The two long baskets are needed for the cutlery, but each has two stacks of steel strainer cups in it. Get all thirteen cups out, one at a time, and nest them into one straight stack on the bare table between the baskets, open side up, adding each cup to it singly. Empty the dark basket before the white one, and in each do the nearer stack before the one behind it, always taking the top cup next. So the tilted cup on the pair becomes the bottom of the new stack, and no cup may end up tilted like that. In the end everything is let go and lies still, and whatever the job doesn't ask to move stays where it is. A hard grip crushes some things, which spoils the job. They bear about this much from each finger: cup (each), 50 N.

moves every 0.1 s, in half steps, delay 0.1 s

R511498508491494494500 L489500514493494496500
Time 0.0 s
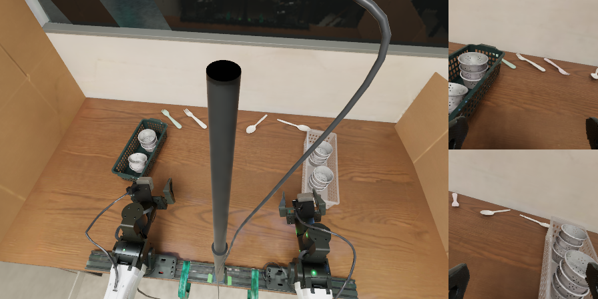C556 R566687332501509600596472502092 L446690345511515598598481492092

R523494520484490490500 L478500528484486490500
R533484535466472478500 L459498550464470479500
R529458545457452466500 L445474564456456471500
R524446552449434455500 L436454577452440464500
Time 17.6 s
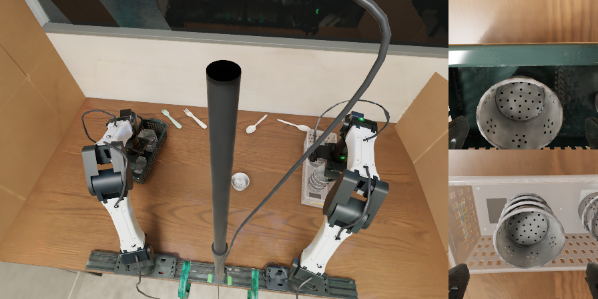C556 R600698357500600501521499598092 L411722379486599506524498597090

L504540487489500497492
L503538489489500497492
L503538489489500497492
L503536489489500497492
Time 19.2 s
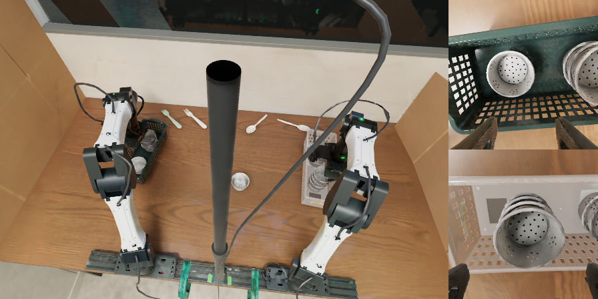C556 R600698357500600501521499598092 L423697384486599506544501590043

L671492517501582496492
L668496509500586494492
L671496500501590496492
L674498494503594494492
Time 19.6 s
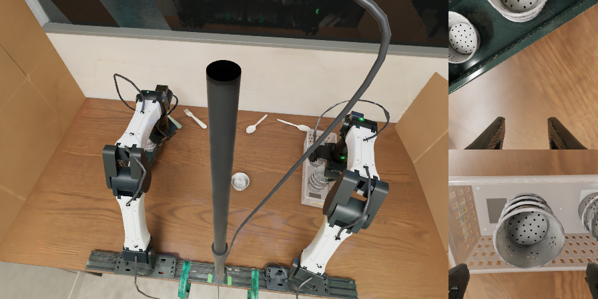C556 R600698357500600501521499598092 L449697387489599510578502562032

L675502485503596494492
L672510473501596496492
L671520458499592496492
L668532446497590497492
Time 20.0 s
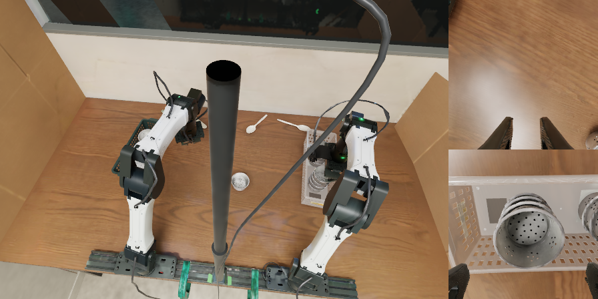C556 R600698357500600501521499598092 L477698385497598517598500518020

L666540434496582499492
L663540425496576499493
L654540415496560499494
L644542411497546497495
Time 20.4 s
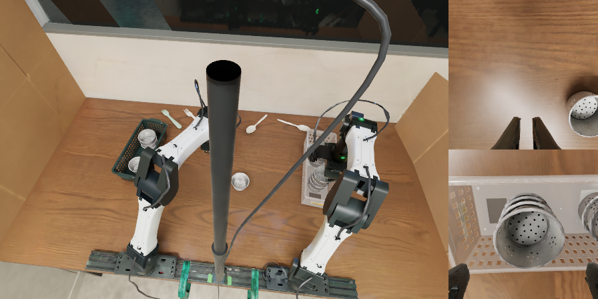C556 R600698357500600501521499598092 L503704376503598517597501477008

L614548419496528496495
L587554429494514497495
L553552446493502499500
L535544459
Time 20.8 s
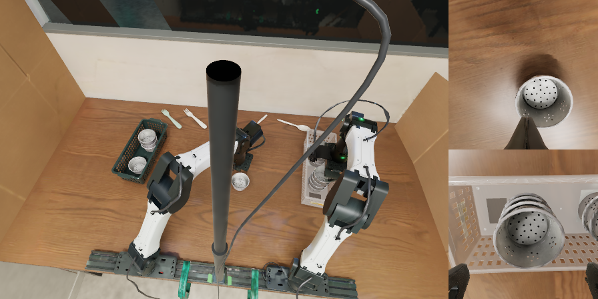C556 R600698357500600501521499598092 L519712365506598516593500464000

L522526472
L517512480497498497506
L515504484
L515502484
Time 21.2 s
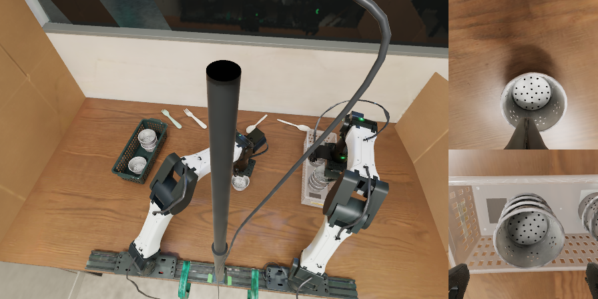C556 R600698357500600501521499598092 L520715364506599516594500466000

L515500484
L515500484
L513500487
L507500493
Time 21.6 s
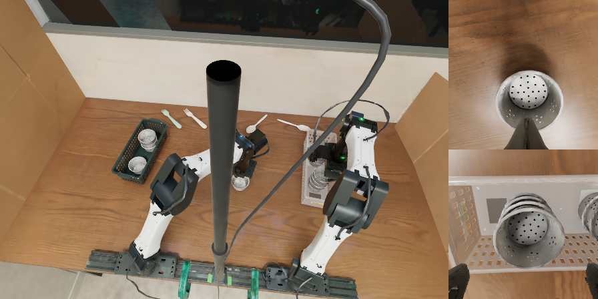C556 R600698357500600501521499598092 L521715362506599515594500465000

L503500497
hold
hold
L509474506501500496540
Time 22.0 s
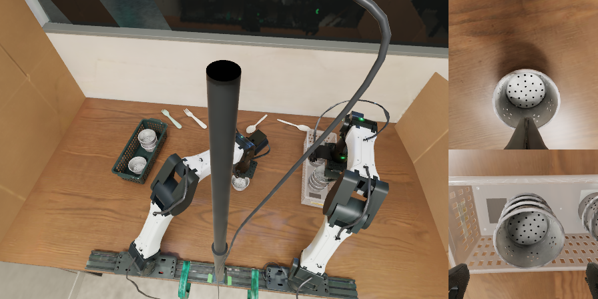C556 R600698357500600501521499598092 L521715362506599515594499466000

L514448514507500493540
L510416518507500493540
L504396521507500493540
L462404544506486494540
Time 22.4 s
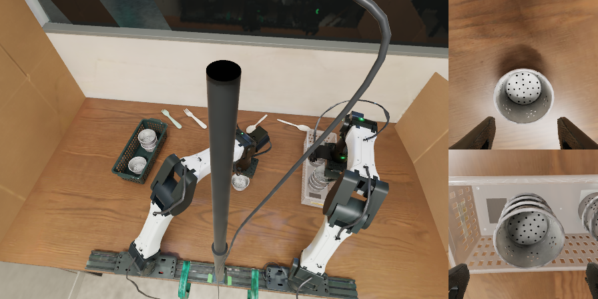C556 R600698357500600501521499598092 L522709362507599515594499466059

L421422568503472494523
L373450586501452496508
L351462594503438497500
L339468578501428499500
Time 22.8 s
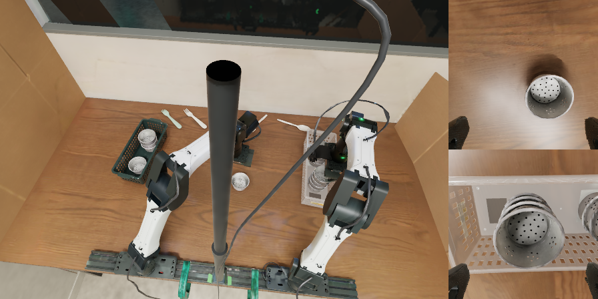C556 R600698357500600501521499598092 L507703374504599514599498485091

L335470559500420500500
L331470544501414501500
L326468537503408503500
L325466527504404504500
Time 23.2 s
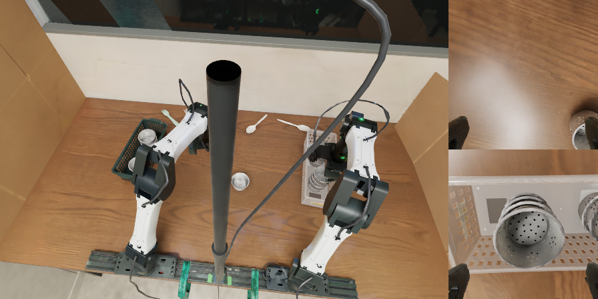C556 R600698357500600501521499598092 L481704382498599510596499528091

L325464521506402506500
L326462508506404506500
L326462500506406506500
L329462491506410506500
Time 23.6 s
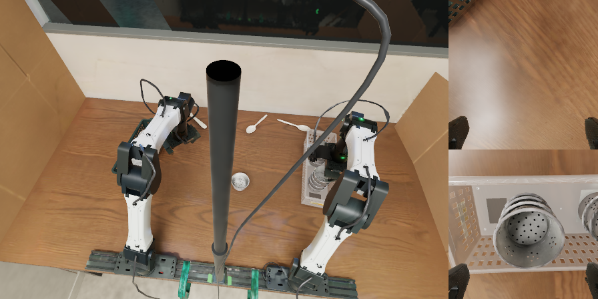C556 R600698357500600501521499598092 L454704385492600505571502571091

L330464484506416506500
L336470479504426507500
L340474474504436507500
L364492473504456507500
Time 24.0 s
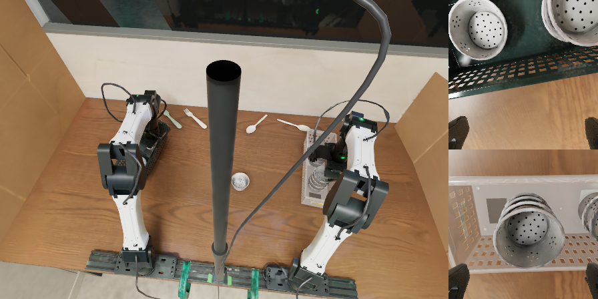C556 R600698357500600501521499598092 L428704383490599501536503593091

L387508470504474507500
L422512477504488507500
L445502482504496507500
L465484490507502507500
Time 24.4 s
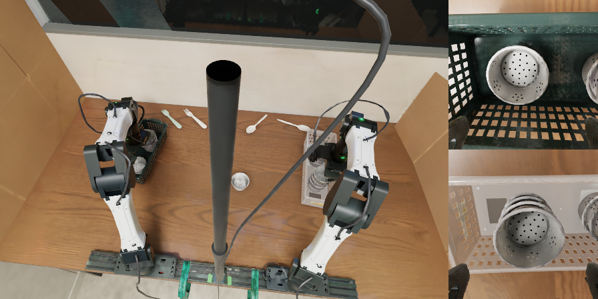C556 R600698357500600501521499598092 L415711379490599498523505597091

L473474493507502507500
L477468495507502507500
L479464496507500507500
L477466497507500507500
